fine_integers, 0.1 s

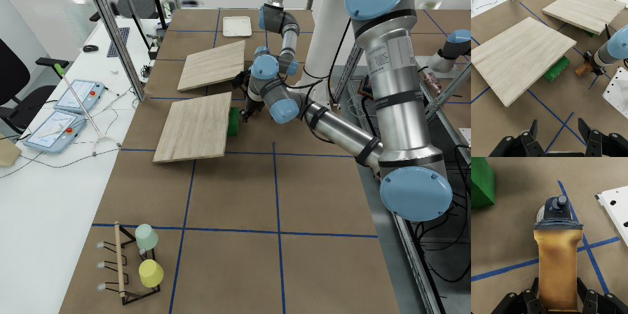R 289 46 16, -8 -33 -94, -96 28 -1, 70. L 334 416 292, 7 -32 -95, -73 -66 16, 74. Camera 374 1121 1000, 3 -57 -82, -100 -3 -1
28862,4580,1602,17110,-22836,3181,7016,33435,41611,29239,26265,-11324,2851,7408

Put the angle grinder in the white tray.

28847,4589,2007,17104,-22835,3187,3026,33431,41604,29232,26269,-11320,2844,7453
